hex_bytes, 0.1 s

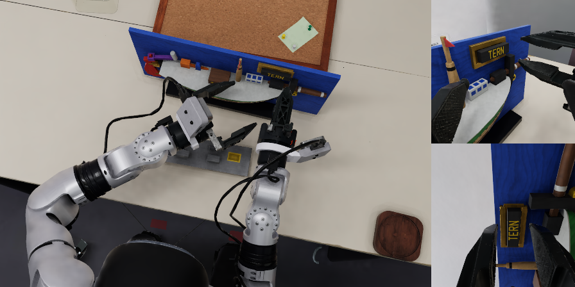R 123 759 294, 23 -1 97, 0 100 1, 29. L 43 762 278, 89 1 46, 46 0 -89, 81. Camera 940, 0 96 26, 100 0 0

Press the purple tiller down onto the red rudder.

8017FD7D7800800800A21800800800800800800012
